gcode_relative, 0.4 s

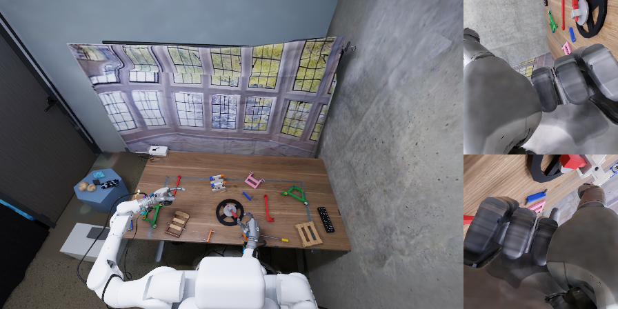R 416 -64 102, 62 55 -56, -64 77 4, 40, tips -55 -145 233, -52 -193 233, -23 -147 130, -4 -151 127, 16 -156 123. L 451 301 280, -34 -94 -3, 79 -27 -56, 96, tips -80 114 222, -84 228 219, -30 149 127, -9 149 125, 11 154 120. Camera -87 5 1293, 65 0 -76, 2 -100 1

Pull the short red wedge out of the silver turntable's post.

T1 G91 G1 X3.0 Y13.4 Z-14.6 A-1.4 B-0.8 C-1.4 S39.3
